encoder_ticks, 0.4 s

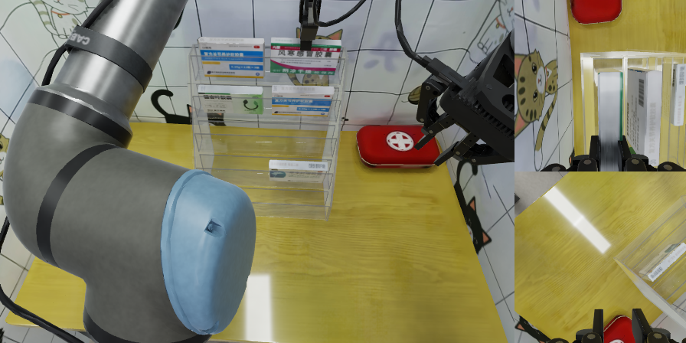R joints 74 -114 101 -88 -79 206, 393 -221 402, 23 16 -96, 62 73 27, 28. L joints -110 -130 -28 -105 94 72, 686 -66 382, 12 0 -99, -99 4 -12, 17. Camera 77 -5 747, 62 4 -79, 4 -100 -2
2894,753,3199,1043,1148,4397,28,801,565,1731,857,3114,2872,17

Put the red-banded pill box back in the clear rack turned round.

2894,753,3199,1043,1148,4397,27,803,557,1731,851,3106,2875,17
